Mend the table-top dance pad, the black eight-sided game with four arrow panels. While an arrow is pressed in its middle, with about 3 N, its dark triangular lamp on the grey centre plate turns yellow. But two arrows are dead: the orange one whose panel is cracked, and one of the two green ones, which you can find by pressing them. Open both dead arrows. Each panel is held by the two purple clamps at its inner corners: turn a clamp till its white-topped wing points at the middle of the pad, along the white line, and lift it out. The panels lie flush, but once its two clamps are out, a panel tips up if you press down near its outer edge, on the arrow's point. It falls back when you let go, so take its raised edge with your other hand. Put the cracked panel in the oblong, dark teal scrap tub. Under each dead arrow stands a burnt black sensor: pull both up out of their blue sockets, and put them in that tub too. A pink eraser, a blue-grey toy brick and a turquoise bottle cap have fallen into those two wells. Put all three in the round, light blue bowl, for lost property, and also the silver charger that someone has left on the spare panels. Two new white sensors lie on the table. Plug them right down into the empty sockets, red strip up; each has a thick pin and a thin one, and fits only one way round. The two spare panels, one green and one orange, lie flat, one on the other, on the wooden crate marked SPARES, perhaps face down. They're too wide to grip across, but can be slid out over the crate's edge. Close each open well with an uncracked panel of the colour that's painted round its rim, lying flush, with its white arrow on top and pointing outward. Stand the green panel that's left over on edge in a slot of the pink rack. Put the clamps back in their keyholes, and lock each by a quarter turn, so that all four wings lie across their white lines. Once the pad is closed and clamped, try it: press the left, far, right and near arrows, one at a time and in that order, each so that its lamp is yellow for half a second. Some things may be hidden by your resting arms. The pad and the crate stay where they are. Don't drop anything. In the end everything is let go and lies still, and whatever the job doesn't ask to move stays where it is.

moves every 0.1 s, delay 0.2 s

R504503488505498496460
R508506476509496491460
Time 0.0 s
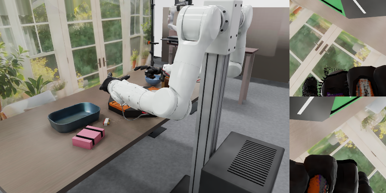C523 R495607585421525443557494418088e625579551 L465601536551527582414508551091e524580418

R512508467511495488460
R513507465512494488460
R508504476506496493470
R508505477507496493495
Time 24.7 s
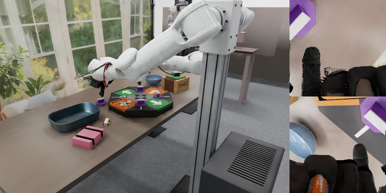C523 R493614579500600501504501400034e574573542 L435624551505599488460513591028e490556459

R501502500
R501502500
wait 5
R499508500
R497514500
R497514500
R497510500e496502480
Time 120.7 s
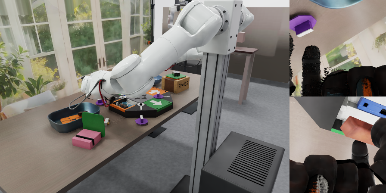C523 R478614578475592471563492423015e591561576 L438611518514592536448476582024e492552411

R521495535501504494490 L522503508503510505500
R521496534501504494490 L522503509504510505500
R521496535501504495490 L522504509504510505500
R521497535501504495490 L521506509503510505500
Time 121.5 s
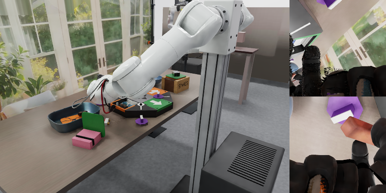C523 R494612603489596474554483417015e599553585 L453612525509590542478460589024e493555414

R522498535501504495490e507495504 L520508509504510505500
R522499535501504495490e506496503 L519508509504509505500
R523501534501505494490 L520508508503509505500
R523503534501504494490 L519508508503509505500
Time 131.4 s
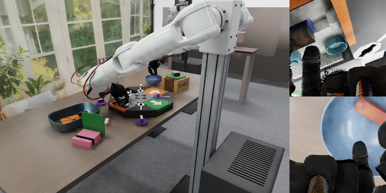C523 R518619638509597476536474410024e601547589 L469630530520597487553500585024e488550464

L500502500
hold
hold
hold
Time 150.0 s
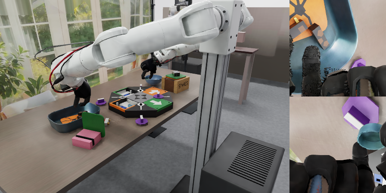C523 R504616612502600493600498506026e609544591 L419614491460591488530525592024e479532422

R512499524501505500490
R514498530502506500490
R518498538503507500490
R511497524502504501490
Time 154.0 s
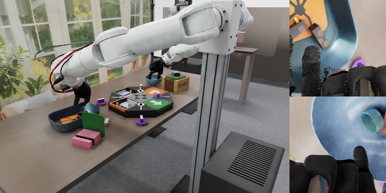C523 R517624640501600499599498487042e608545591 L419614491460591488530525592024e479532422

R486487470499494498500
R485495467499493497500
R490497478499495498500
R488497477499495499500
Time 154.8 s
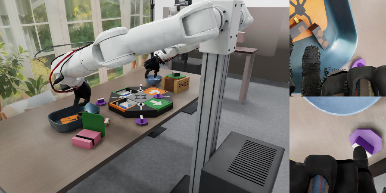C523 R510617618511599497599489502042e610542592 L419614491460591488530525592024e479532422

R487497471499494498500
R483497463498493497500
R488497475499495498500
R488496476499495499500
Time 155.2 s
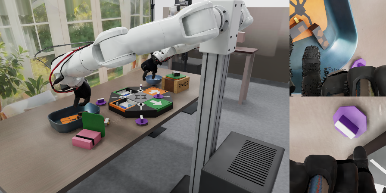C523 R506617607515599496598485509042e607543592 L419614491460591488530525592024e479532422

R487497471499494497500
R483496463498492497500
R487496475499495499500
R488496477499496499500
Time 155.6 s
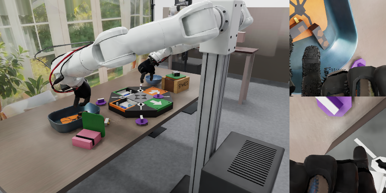C523 R502617596520598496597481517042e603544591 L419614491460591488530525592024e479532422

R488497471499494497500
R484496463498492497500
R488496475498495499500
R488497476499496499500
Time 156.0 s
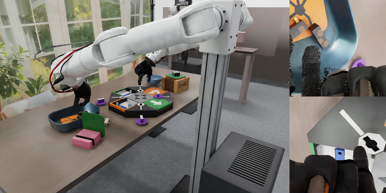C523 R498616585525597496594477525042e598545589 L419614491460591488530525592024e479532422

R487498471499495497500
R484497463498493497500
R488497477499495499500
R489497477499495498500
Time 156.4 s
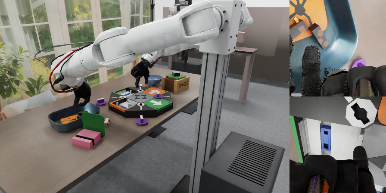C523 R494616574529596495591474532042e591546587 L419614491460591488530525592024e479532422

R488498472499494497500
R484497464498493497500
R489497477499496498500
R489497478499496499500e482492495
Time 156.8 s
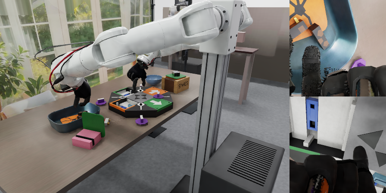C523 R490616563534594496587471540042e584546584 L419614491460591488530525592024e479532422

R489498475499495498500e479491493
R488497475500495498500
R489497479500496498500
R492497486500497499500
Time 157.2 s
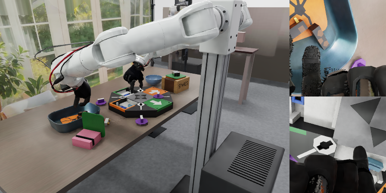C523 R487616553537593497583468546042e577545581 L419614491460591488530525592024e479532422

R494497488499498499500
R495498490499498499500
R495498491e490490498
R495498492500498500500e490489499
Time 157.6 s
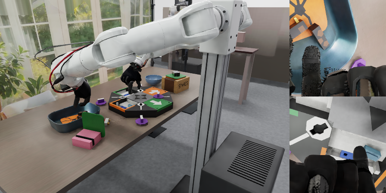C523 R484615547540592498580467549042e572544578 L419614491460591488530525592024e479532422

R495498496
R495498494500499499500
R496498492
R496498494500499500500
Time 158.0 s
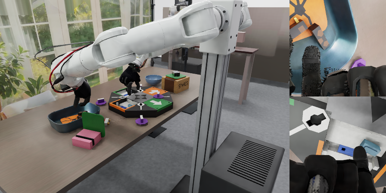C523 R483616544541591498579466551042e569542577 L419614491460591488530525592024e479532422

R497498497e495493500
R498498500e497493501
R498498502
R498498501
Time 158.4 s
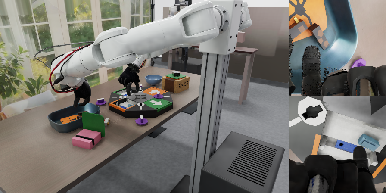C523 R483616542541591498578466553042e567541576 L419614491460591488530525592024e479532422

R498498500
R498498500
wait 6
R500500500500500500529
R500500500500500500529
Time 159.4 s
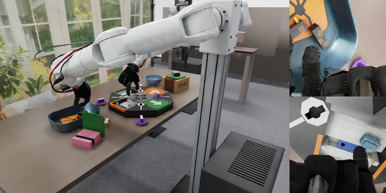C523 R482615542541591498578466552042e567540576 L419614491460591488530525592024e479532422

R500500500500500500512
hold
hold
hold
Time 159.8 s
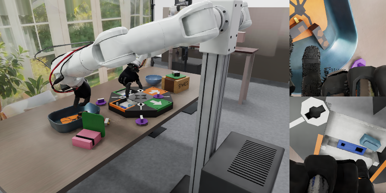C523 R482615542541591498578466552070e567540576 L419614491460591488530525592024e479532422

hold
R509506503
R517512506
R524518508
R524520508
R515519505
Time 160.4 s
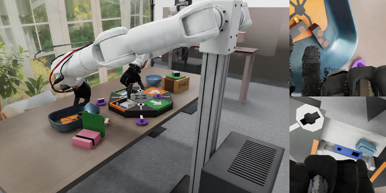C523 R486617543540591499578466552070e570541578 L419614491460591488530525592024e479532422

R507518502
R503517500e496500497
R502517499e495500496
R501510501
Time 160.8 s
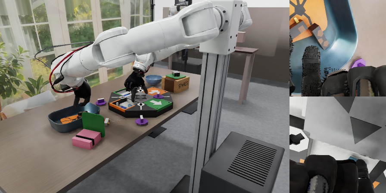C523 R490624545541591498578466552070e573544579 L419614491460591488530525592024e479532422

R500503500
R498501497
R496502495
R494501493
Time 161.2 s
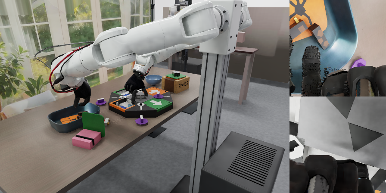C523 R490627545541591498578466552070e572544578 L419614491460591488530525592024e479532422

R494501493
R494501493
R494501493
R497501496
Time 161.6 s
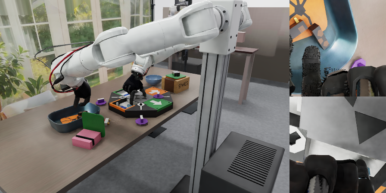C523 R487627543541591498578466552070e569544576 L419614491460591488530525592024e479532422

R499501498e496497499
R501496500e499493503
R501489502
R501485502
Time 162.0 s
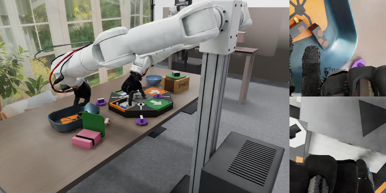C523 R486627541541591498578466552070e568543575 L419614491460591488530525592025e479532422

R502485503
R501490502
R500496502
hold
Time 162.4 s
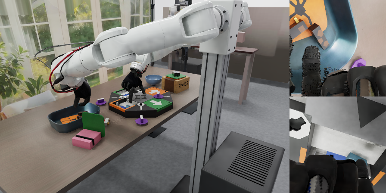C523 R486622541541591498578466552070e568541577 L419614491460591488530525592025e479532422

hold
hold
R497497493497498504460
R492495486493496509460
R491499482492496511484
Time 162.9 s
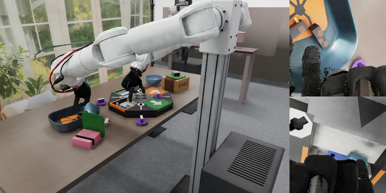C523 R486621541540592498578467553059e569541577 L419614491460591488530525592025e479532422

R493504483492497509500
R495505484493497507500
R497504491496499504500
R497503492497499504500
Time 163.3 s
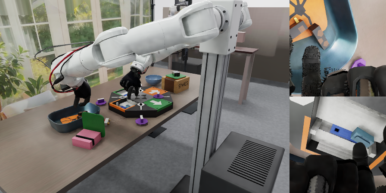C523 R482620534527596490578485560030e570543578 L419614491460591488530525592025e479532422

R496503492497498504500
R497504492497499503500
R498504492497499503500
R498504492497498504500
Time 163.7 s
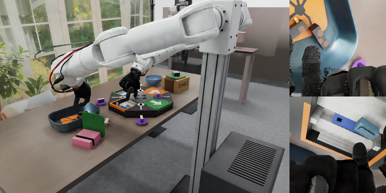C523 R480621531521597486578493562030e570544577 L419614491460591488530525592025e479532422

R498504493497498503500
R499503494498499502500
R500503497
R501502498
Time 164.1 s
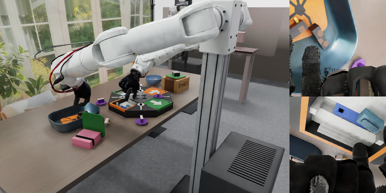C523 R479621529516597482577499564030e570546576 L419614491460591488530525592025e479532422

R501502498
R501502498
R501502498
R501502498
R501502498
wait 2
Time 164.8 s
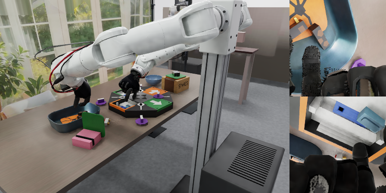C523 R479622528516597482577500564030e570546575 L419614491460591488530525592025e479532422

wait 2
R496506496500502500500
R493512492500504500500
R495511491
R498510495
